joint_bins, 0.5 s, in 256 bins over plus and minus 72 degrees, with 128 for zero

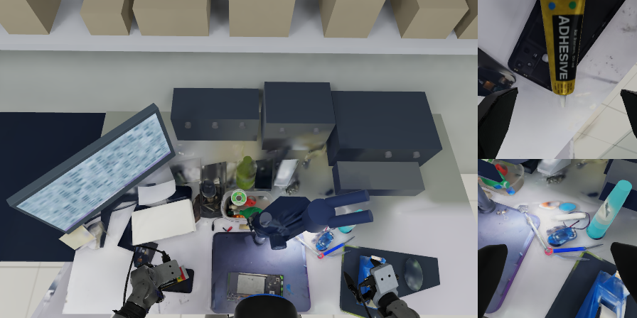R joints 16 -40 -72 -52 14 76 83, 164 -277 233, 76 31 -57, 37 -93 -1, 82. L joints 23 78 8 -28 1 46 -63, 135 298 86, 0 -1 -100, -90 -43 0, 82. Camera 59 59 1129, 43 -1 -90, 0 -100 1

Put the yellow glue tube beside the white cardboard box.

128 128 128 128 128 128 128 255 107 116 98 149 136 121 138 199
